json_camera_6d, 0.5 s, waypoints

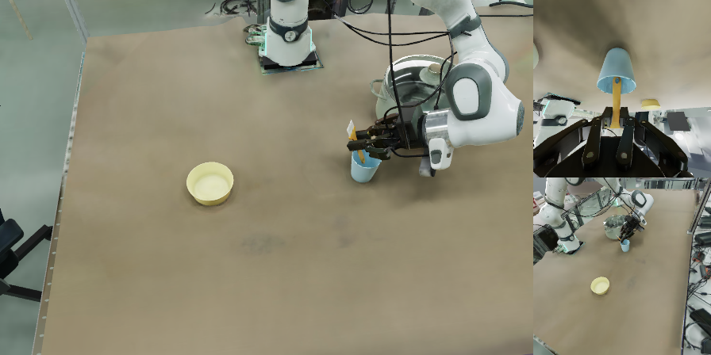R 222 -92 1114, -76 7 64, -38 76 -53, 14. Camera 989, 0 -57 -82
{"arm": {"position": [0.222, -0.092, 1.114], "rotation": [0.523, 0.646, 0.556, -0.378, 0.761, -0.528], "gripper": 0.014}}

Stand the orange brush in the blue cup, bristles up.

{"arm": {"position": [0.223, -0.077, 1.132], "rotation": [0.549, 0.641, 0.536, -0.375, 0.762, -0.528], "gripper": 0.000}}
